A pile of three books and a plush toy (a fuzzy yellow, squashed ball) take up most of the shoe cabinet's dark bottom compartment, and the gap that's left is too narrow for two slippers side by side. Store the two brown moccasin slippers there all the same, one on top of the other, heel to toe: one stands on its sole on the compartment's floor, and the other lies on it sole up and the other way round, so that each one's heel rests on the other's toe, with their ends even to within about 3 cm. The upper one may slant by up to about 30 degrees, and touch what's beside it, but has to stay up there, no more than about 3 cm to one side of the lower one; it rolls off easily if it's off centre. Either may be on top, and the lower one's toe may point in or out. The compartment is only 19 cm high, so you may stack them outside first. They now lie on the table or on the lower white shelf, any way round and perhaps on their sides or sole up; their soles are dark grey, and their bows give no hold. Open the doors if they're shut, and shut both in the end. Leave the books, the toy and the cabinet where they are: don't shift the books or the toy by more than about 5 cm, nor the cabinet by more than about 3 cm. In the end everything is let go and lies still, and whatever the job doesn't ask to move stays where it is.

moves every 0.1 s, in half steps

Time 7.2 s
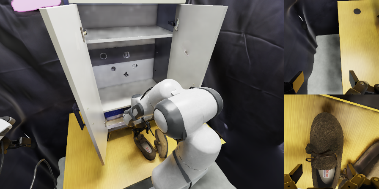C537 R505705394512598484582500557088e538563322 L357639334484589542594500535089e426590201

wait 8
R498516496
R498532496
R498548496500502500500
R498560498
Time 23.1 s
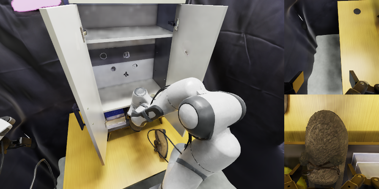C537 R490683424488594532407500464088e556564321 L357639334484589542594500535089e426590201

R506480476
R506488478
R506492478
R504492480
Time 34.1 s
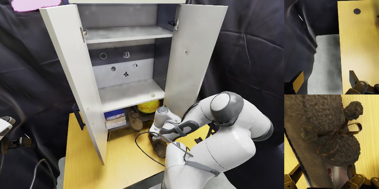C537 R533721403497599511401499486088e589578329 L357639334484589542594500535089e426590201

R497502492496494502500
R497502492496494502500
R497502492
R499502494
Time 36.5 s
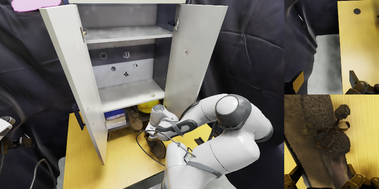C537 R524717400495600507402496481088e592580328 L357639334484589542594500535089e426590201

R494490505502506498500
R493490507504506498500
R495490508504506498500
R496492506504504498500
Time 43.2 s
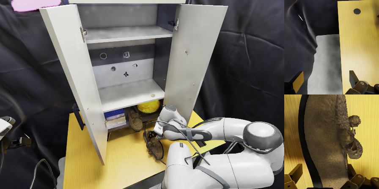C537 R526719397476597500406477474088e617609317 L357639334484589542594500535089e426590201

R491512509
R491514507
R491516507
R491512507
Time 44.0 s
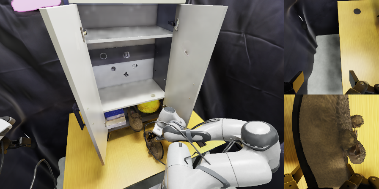C537 R525723398476597500406477474079e618611320 L357639334484589542594500535089e426590201

R495496508504502504460
R500498506502502502460
R502500504502500502460
R502500502502500500460e502504496
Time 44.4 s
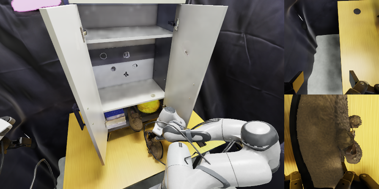C537 R524722398474597501407475474065e618611320 L357639334484589542594500535089e426590201

R502500500500500500460
R502500500500500500460
hold
hold
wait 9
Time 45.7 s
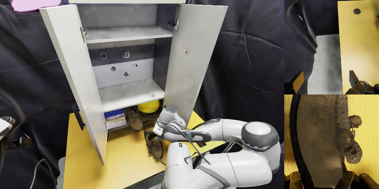C537 R525722399474596502407475475065e619612320 L357639334484589542594500535089e426590201

hold
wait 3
R498478496 L506494470496514500500
R495454494 L511486443492528501500
R495450494 L511484437492530501500
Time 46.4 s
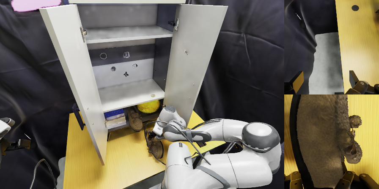C537 R525721399475597502406476475065e619612319 L358639332486590541595501532089e426591201

R493444483490508495490 L518476423494536501500
R494448471483516491490 L529474414496542502500
R494454469481518488490 L531478418496540502500
R501462462479524486490 L539476417496540502500
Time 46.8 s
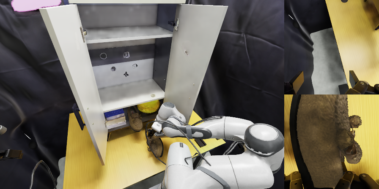C537 R525714397478597498404478481065e618610317 L360636322493592539599501515089e426599194

R512470455479526486490e483464487 L545476415496540504500
R520474449479530486490e482464476 L549474414496542504500
R514476449479530486490 L555472414496540504500
R504478450479530486490 L561472417498540504500
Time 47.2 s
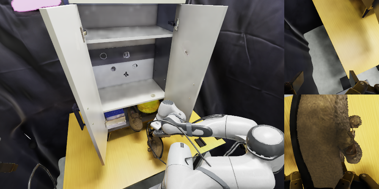C537 R528710391483598490402483497065e617608315 L368632309500593537600502495089e425611187

R494480449479530486490 L565474419498538506500
R491484459485524487490 L553480438498530504500
R489484463485524487490 L561480443498530506500e498560480
R487484461483524485490 L571480448498530506500e503552484
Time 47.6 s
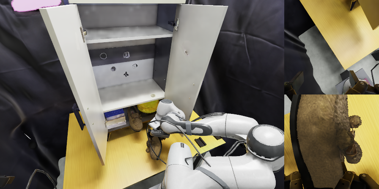C537 R528708387486598485401487509065e616606314 L375629301503593536598504482089e424620183

R485484459481526484490 L583476445496532506500
R485486467483522487490e476462524 L572480456498526504500
R481486468483522487490e475464530 L578478460498526504500
R479484468483524487490 L585480465496528504500e497528492
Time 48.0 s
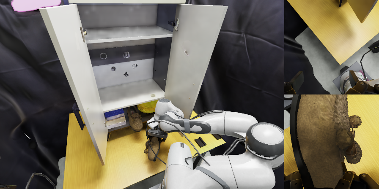C537 R527707382488597479402493521065e615603315 L384626294505594534595506471089e425625182

R475482468481526484490 L597478466494532503500e493522493
R480482476483522487490 L581482473496526504500
R480482478483522485490 L582484477496526504500
R480480478483524483490 L588486477496528504500
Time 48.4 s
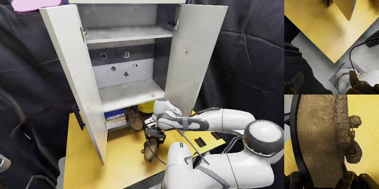C537 R524705377489595472406499533065e613601318 L397623290507595531591507458089e425628181

R478478474481526482490 L600488478494530503500
R482480480485522485490 L584490481496526504500
R482480480483522485490 L586494485496526504500
R480480478483524483490 L589500487498526504500
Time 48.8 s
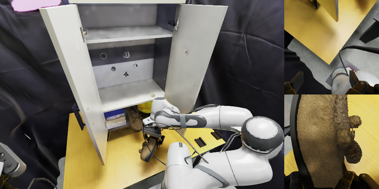C537 R522703374491594467410506542065e612599320 L408622289508596528586508449089e423629180

R478476474481528482490e469464534 L601502488498528504500
R480480480485522485490e471468530 L583504489498524504500
R478478480485522485490 L583508491500524504500e461506491
R476478478483524483490 L587512493500526504500e451504488
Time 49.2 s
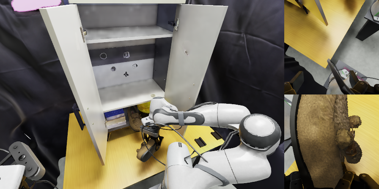C537 R520701370491591460416515553065e610597323 L422623289509596527578509439089e420629179

R474474476481526482490 L597516496502530504500
R478478480485522483490 L582514499502524502500
R479478482485522483490 L582518507506522502500
R478476480483524483490 L585524515508522501500e434494493
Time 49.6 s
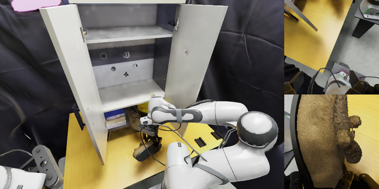C537 R518698367491589454424523560065e608595324 L434625288510596526569512429089e414630178

R476474476481526482490 L593532520508526503500e424488494
R477478482485522483490 L577532516506522500500
R476478480483522483490 L577540518506526500500
R474476478484526481490 L578544527506528500500e422472502
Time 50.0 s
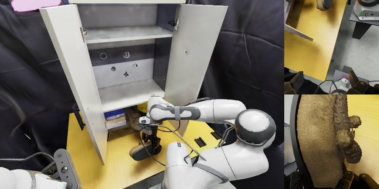C537 R515696364490585449432532566064e607593326 L445628290511595530559518422089e406630177

R472474476480528480490 L586550533508530501500e421464506
R477478482485522483490 L566544526506524500500
R475476482484524481490 L566550526506528502500
R472474478482526480490 L568554532510532503500e433460513
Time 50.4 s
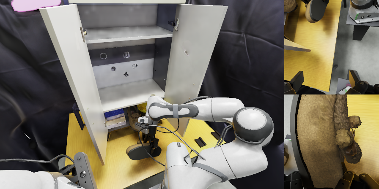C537 R513694361489582444441540570064e605592327 L454632293513594533550522416089e398627178

R472472478482526480490e468470519 L565554533512532503500e437458515
R468470473478530478490 L565562537514538505500
R464466471474536474490 L567568540516542505500
R468472477480528478490 L551556534512534505500
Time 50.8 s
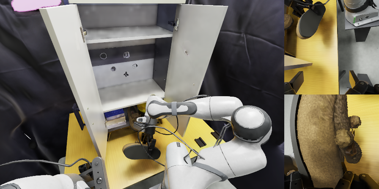C537 R509690356485576437457553573064e604590328 L464640298517591539533532411089e390623180

R466470477478530476490 L549556538515536509500e460454521
R464468473476534474490 L551554544519540512500e468446523
R458464468470540471490 L558554549523546516500
R456462468468542469490 L562554549523548518500
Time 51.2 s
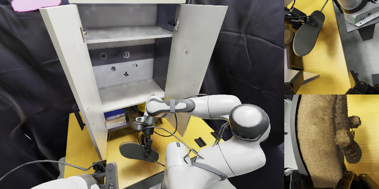C537 R505685351480569430474565572064e602589328 L471645304519587546513544411089e387617182

R456464468468542469490 L558548553520548522500
R454464470468542469490 L556542555520548524500
R454464470466542469490 L552536556520548526500
R454466468466542469490 L549532558518546528500
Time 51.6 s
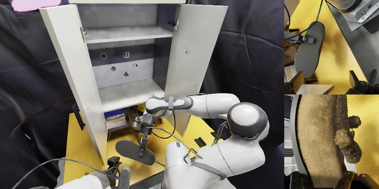C537 R500680348474561425493576565064e600587328 L478649311521583551491554416089e388609185

R454468468465542467490 L543526562518546530500
R454470468465542467490 L539518565519544532500
R454472470465542467490 L535510567519544534500
R454474472465542467490 L535504567519544534500
